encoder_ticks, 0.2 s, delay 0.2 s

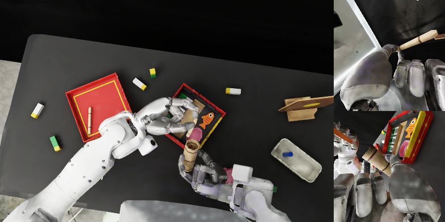R joints 5 -37 56 108 98 -48 -13, 309 -19 151, 81 55 -20, 49 -82 -29, 37, tips -51 -72 197, -49 -119 198, -26 -77 96, -8 -80 90, 10 -87 79. L joints 21 -33 56 98 -59 15 12, 385 -1 292, -19 -95 26, 92 -26 -29, 8, tips -42 87 188, -42 103 190, -25 79 99, -6 81 93, 14 87 84. Camera 257 46 1030, 19 3 -98, 18 -98 0
2104,1623,2683,3278,3159,1505,1900,37,-51,-72,197,-49,-119,198,-26,-77,96,-8,-80,90,10,-87,79,2287,1674,2691,3168,1377,2222,2186,8,-42,87,188,-42,103,190,-25,79,99,-6,81,93,14,87,84

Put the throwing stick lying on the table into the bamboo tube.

2104,1623,2683,3278,3159,1505,1900,0,-51,-72,197,-49,-119,198,-26,-77,96,-8,-80,90,10,-87,79,2246,1741,2702,3138,1427,2205,2163,0,-42,87,189,-42,103,190,-25,79,99,-6,81,93,14,87,84
